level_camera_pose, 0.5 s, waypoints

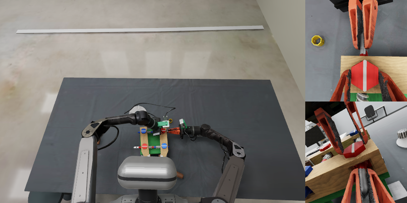R 100 1098 397, -100 0 -1, -1 45 89, 9. L 43 1068 395, 50 87 1, 2 0 -100, 32. Camera 1212, -1 87 50, 100 2 0
R525775349400500499499545589009 L511767349550587501502500400032

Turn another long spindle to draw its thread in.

R527775349400500498500599513000 L511767349550587502503500400000
